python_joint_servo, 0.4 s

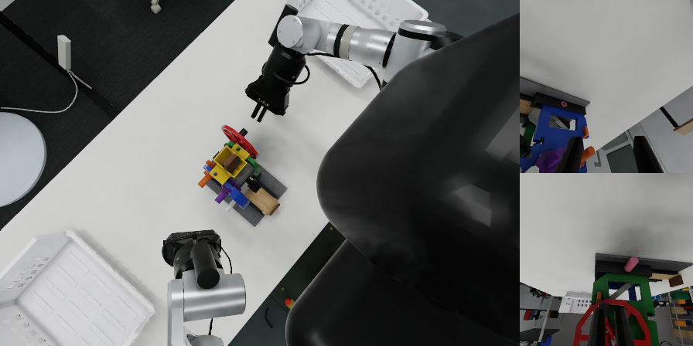R joints -51 -40 31 -52 -99 70 -16, 388 -151 123, -4 68 -73, -99 -15 -8, 11. L joints -8 46 -23 -138 15 77 -93, 287 200 197, 47 -10 -87, 66 69 28, 49. Camera 170 86 932, 13 -14 -98, -75 -66 0
right.servo_j([-0.889, -0.694, 0.545, -0.900, -1.723, 1.218, -0.275])
right.gripper.move(0.011)
left.servo_j([-0.143, 0.802, -0.401, -2.408, 0.258, 1.347, -1.618])
left.gripper.move(0.049)

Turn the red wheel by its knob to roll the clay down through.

right.servo_j([-0.903, -0.631, 0.504, -0.819, -1.810, 1.246, -0.174])
left.gripper.move(0.050)
